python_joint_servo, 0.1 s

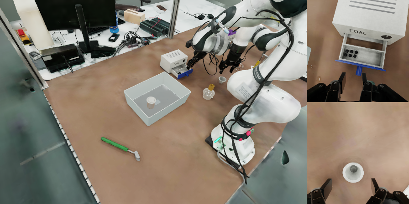R joints 75 46 -13 -81 13 125 82, 298 136 91, 1 -1 -100, -39 -92 0, 77. L joints -88 8 61 -149 12 167 -46, 466 333 120, 31 4 -95, 13 -99 0, 36. Camera -57 1133 788, 48 -45 -76, -62 -78 7
right.servo_j([1.302, 0.805, -0.226, -1.406, 0.230, 2.179, 1.433])
right.gripper.move(0.077)
left.servo_j([-1.530, 0.147, 1.064, -2.602, 0.202, 2.909, -0.798])
left.gripper.move(0.036)

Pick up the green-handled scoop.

right.gripper.move(0.078)
left.servo_j([-1.539, 0.146, 1.099, -2.396, 0.159, 2.648, -0.939])
left.gripper.move(0.035)
